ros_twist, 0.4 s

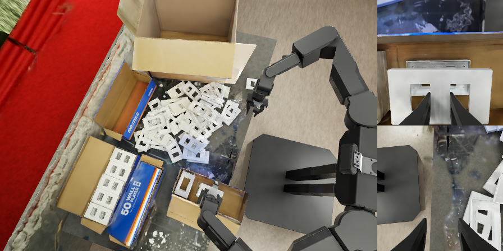R 345 -225 134, 5 57 -82, 100 -10 -1, 36. L 454 212 80, -4 -28 -96, -99 14 0, 22. Camera 554 203 1263, 7 -25 -97, -97 -25 -1

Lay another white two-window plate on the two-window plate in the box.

right_twist: {linear: {x: 0.000, y: 0.000, z: 0.000}, angular: {x: 0.00, y: 0.00, z: 0.00}}
right_gripper: {position: 0.035}
left_twist: {linear: {x: 0.001, y: 0.002, z: -0.071}, angular: {x: 0.00, y: -0.01, z: 0.00}}
left_gripper: {position: 0.011}
